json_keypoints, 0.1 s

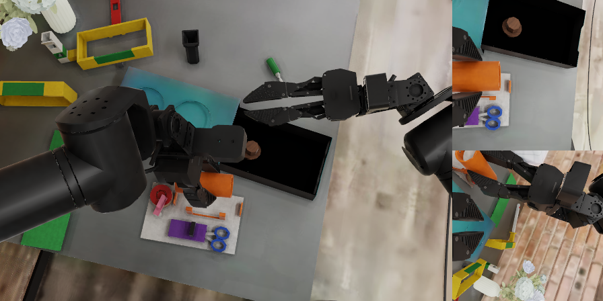R 500 -1 200, 9 97 -24, 95 -1 31, 15. L 397 87 110, -7 -27 -96, -97 26 -1, 43. Camera 197 81 901, 31 -4 -95, -12 -99 0
{"right": {"points": [489.1, -117.0, 229.0, 483.9, -0.9, 194.4, 517.0, -1.4, 205.3]}, "left": {"points": [404.8, 118.9, 225.3, 366.6, 95.0, 109.8, 427.3, 78.8, 110.2]}}

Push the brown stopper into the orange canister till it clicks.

{"right": {"points": [489.1, -116.9, 229.6, 484.4, -0.7, 195.5, 516.2, -1.2, 206.1]}, "left": {"points": [391.0, 115.7, 204.4, 355.1, 100.5, 88.2, 403.2, 86.1, 86.0]}}
